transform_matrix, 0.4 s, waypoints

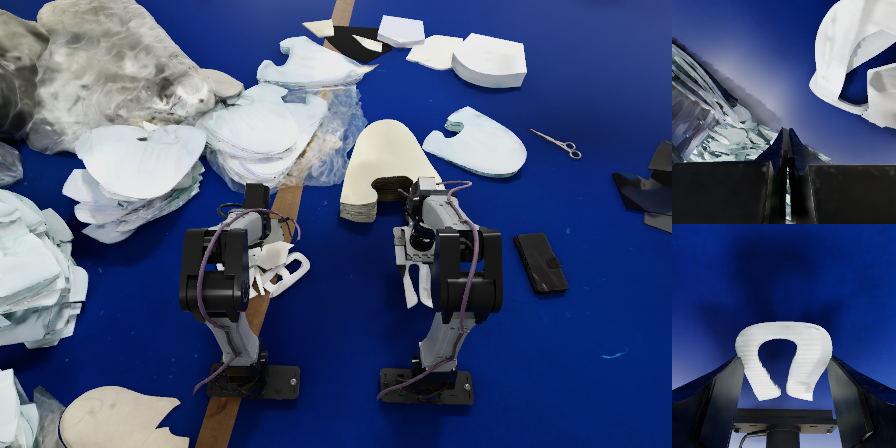R 266 -186 49, 1 0 -100, 3 -100 0, 67. L 328 313 60, 29 51 -81, -83 -28 -48, 0. Camera -186 -4 969, 54 2 -84, 3 -100 -1
right matrix: 1.000 0.027 0.010 0.266 0.027 -1.000 -0.002 -0.186 0.010 0.003 -1.000 0.049; gripper: 0.067
left matrix: 0.470 -0.833 0.291 0.328 -0.814 -0.281 0.509 0.313 -0.343 -0.476 -0.810 0.060; gripper: 0.000

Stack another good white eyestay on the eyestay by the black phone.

right matrix: 1.000 0.005 -0.007 0.289 0.005 -1.000 -0.001 -0.294 -0.007 0.001 -1.000 0.053; gripper: 0.045
left matrix: 0.407 -0.909 0.088 0.353 -0.913 -0.404 0.052 0.268 -0.011 -0.101 -0.995 0.070; gripper: 0.037
